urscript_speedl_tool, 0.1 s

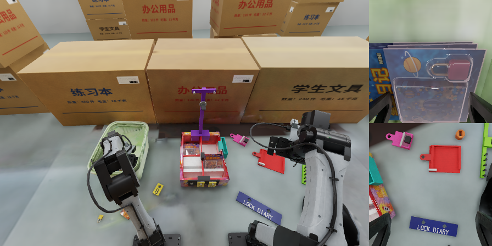R 373 527 325, 16 89 43, 93 1 -37, 97. L -321 777 398, 0 100 0, 100 0 -6, 85. Camera 822, -2 73 68, 100 2 0

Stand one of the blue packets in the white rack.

speedl(in_tool([-0.004, -0.028, -0.016, 0.12, 0.02, -0.11]), a=5) # right
rq_move(2) # right
speedl(in_tool([0.003, 0.003, 0.003, -0.04, 0.02, -0.01]), a=5) # left
rq_move(44) # left
